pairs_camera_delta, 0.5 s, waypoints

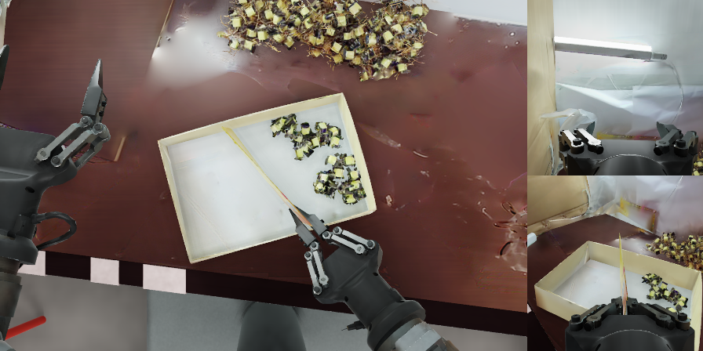R 40 46 643, -54 -62 58, 76 -65 1, 7. L -198 -110 486, 15 -94 29, 99 15 -1, 89. Camera 708, 0 -4 -100

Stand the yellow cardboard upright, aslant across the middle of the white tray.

R: position x=-1 y=-4 z=-8 rotation rx=+0.8 ry=-0.2 rz=+0.0 grip=+24
